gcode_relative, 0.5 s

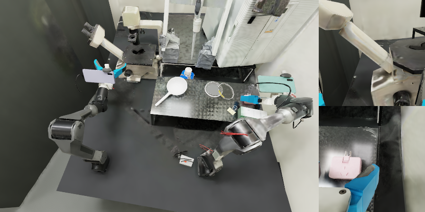R 325 -527 179, 62 -1 -78, -4 -100 -2, 100. L 539 272 203, 100 2 -3, 1 -100 -10, 157. Camera -157 -34 921, 49 1 -87, 4 -100 1

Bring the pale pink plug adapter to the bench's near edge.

T1 G91 G1 X0.3 Y-0.2 Z0.3 A0.0 B0.0 C0.0 S99.8
